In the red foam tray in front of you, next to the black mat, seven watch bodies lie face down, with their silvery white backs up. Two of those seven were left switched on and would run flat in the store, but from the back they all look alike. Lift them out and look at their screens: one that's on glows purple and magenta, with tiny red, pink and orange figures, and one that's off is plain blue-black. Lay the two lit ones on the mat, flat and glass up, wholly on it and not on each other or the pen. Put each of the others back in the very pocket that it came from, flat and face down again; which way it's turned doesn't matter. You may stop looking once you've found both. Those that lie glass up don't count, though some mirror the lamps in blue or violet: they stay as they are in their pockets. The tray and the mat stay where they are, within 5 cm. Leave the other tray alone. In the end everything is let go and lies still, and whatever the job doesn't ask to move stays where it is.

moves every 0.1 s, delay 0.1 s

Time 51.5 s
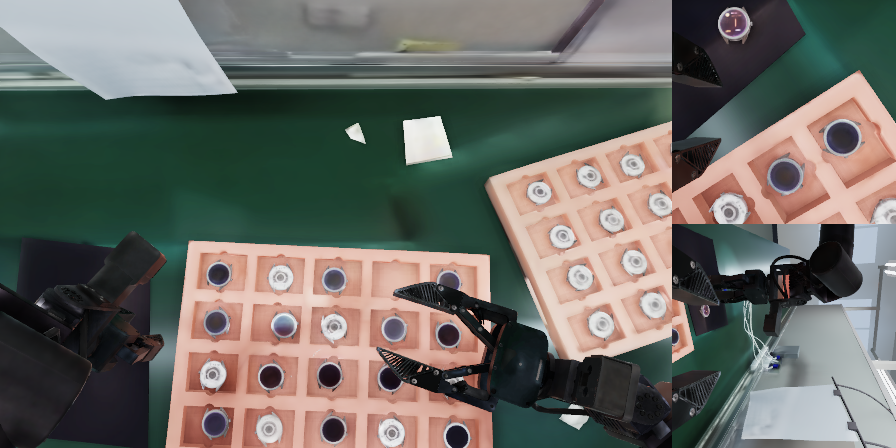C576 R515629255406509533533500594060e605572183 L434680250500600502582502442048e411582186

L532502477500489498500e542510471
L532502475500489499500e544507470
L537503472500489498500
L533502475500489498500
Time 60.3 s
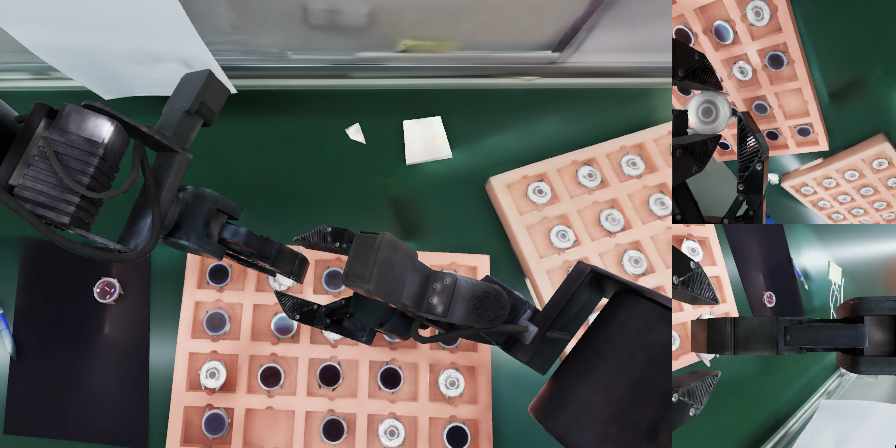C576 R488635270426561526533500594054e601580200 L490634269558579479575439474041e398569234

R499500500500500500479
R499499500500500500492
R499499500500500500492
R500499499500500500492
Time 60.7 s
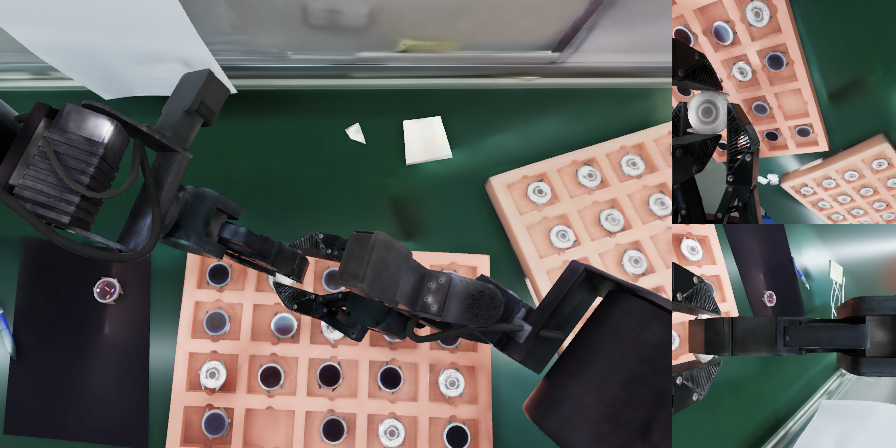C576 R488635270426562526533500594041e600580200 L490634269558579479575439474041e398569234

R500499499 L500500500500500499520
L500500500500500499520
L499500500500500500516
L499500500500500500507
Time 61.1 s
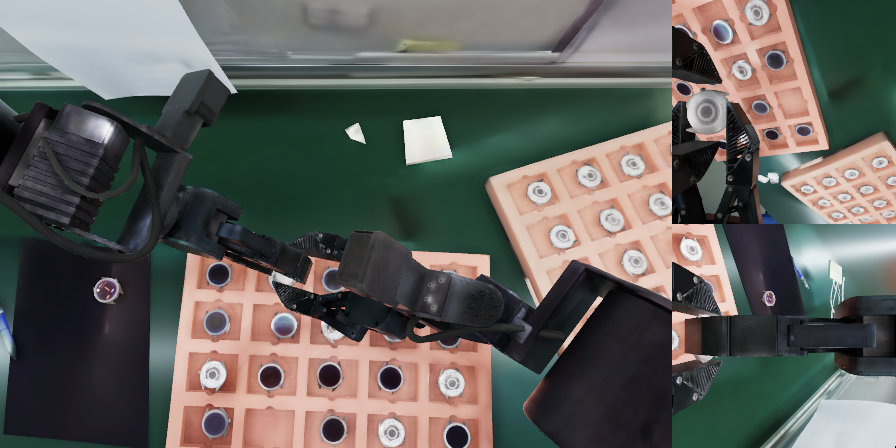C576 R488635270426562526533499594041e600580200 L490634269558579479574438474056e398569234

hold
hold
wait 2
L492489503
L486481505
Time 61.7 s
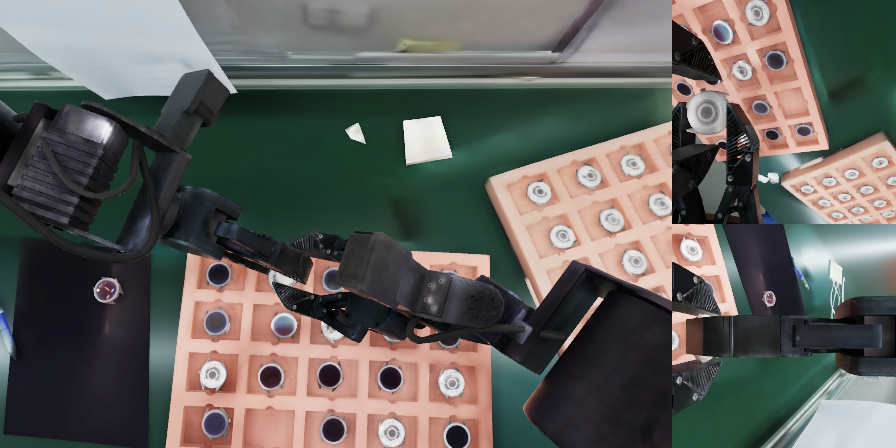C576 R488635270426562526533500594041e600580200 L490633268559578478574437475060e397568234

L485483508
L488486506e488485504
L490487505e489485504
L491488505
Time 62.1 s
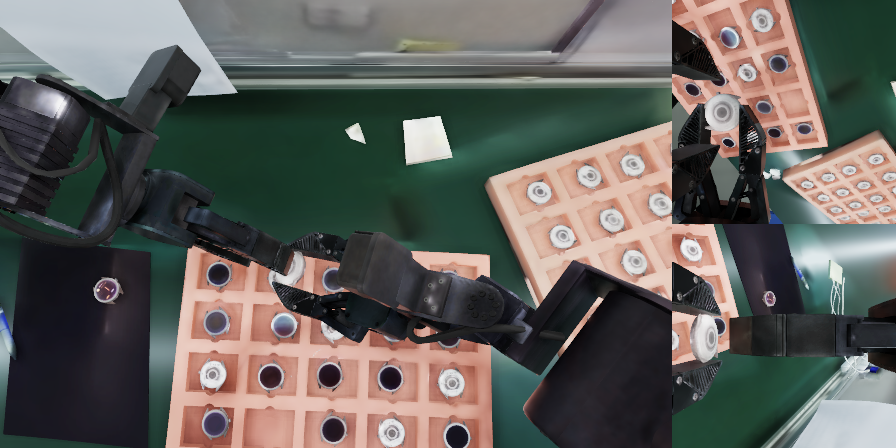C576 R488635270426562526533499594041e600580200 L485627270559578479574438474060e394564234

L493490503
L494493501
L495494501
L496494502
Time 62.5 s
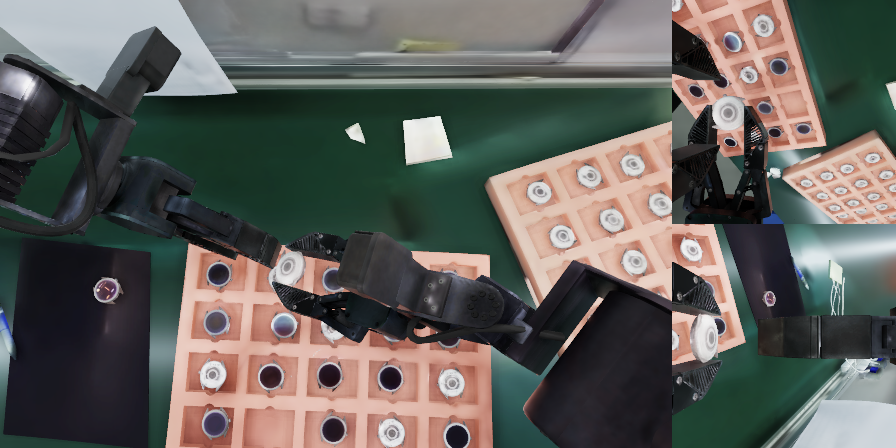C576 R488635270426562526533499594041e600580200 L482623272559578479574438474060e391560235

L496495502
L496495501
L497496501
R500500500511491496490 L498497501e496493502
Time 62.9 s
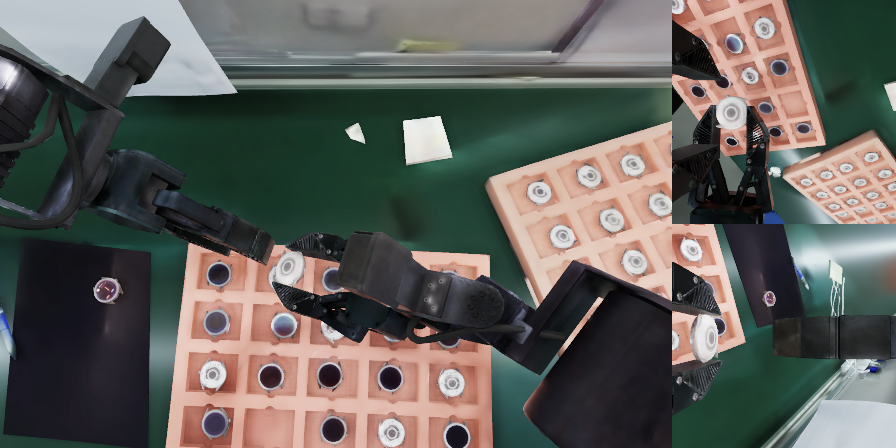C576 R488635270426562526533500594041e601579201 L481621272559578479574438474060e390559235

R500500500522481492490 Le496493502
R500502499532472488490
R500503500539467486490
R501503499541465485490
